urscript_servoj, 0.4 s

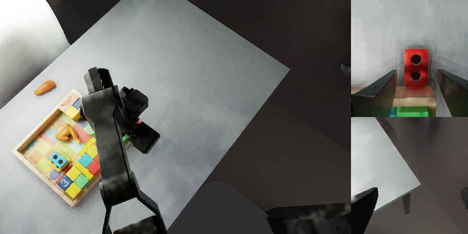R joints 0 71 75 -44 1 0, 356 -253 285, 76 -2 -65, -1 -100 2, 86. L joints 1 134 110 -61 10 58, 475 225 26, 10 -18 -98, -85 -53 1, 43. Camera 222 191 733, 32 -12 -94, -34 -94 0
servoj([0.0055, 1.2341, 1.3036, -0.7750, 0.0216, -0.0079]) # right
rq_move(0) # right
servoj([0.0110, 2.3375, 1.9256, -1.0592, 0.1806, 1.0105]) # left
rq_move(127) # left

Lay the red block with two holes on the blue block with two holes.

servoj([0.0069, 2.3557, 1.8997, -1.0175, 0.1821, 1.0249]) # left
rq_move(129) # left
